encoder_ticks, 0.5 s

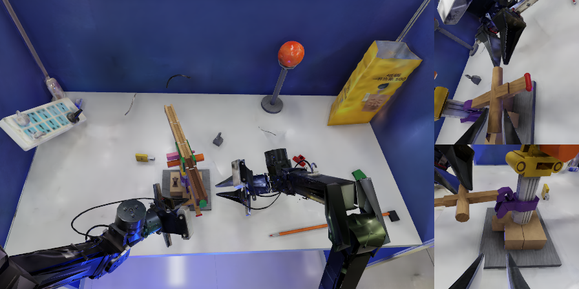R joints 10 111 59 -13 -68 -66, 340 -85 73, 0 94 -34, 100 0 0, 22. L joints -40 88 27 41 12 55, 291 15 102, 55 -75 -37, -70 -18 -69, 13. Camera -2 9 853, 54 -10 -84, -6 -99 8
2164,3313,2715,1899,1270,1294,22,1588,3050,2357,2510,2189,2671,13

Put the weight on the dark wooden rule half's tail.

2163,3313,2715,1899,1270,1294,23,1593,3066,2347,2542,2199,2674,0
